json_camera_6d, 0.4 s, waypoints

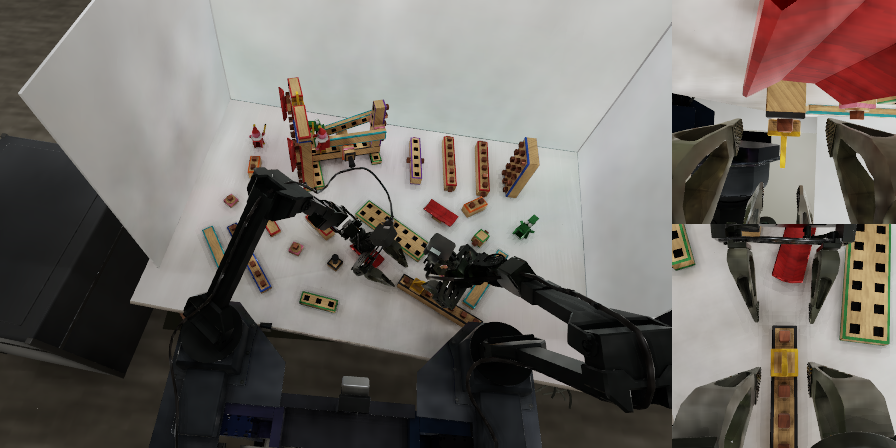R 221 130 945, -43 18 89, 56 -72 41, 36. L 156 127 1028, 71 68 19, 55 -70 45, 62. Camera 996, 1 -50 -87
{"right": {"position": [0.221, 0.130, 0.945], "rotation": [-0.710, -0.673, -0.209, 0.559, -0.719, 0.413], "gripper": 0.036}, "left": {"position": [0.156, 0.127, 1.028], "rotation": [-0.443, 0.217, 0.870, 0.551, -0.700, 0.455], "gripper": 0.062}}

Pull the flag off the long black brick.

{"right": {"position": [0.221, 0.135, 0.945], "rotation": [-0.710, -0.675, -0.202, 0.558, -0.714, 0.424], "gripper": 0.035}, "left": {"position": [0.192, 0.165, 1.042], "rotation": [-0.454, 0.224, 0.863, 0.544, -0.697, 0.467], "gripper": 0.062}}
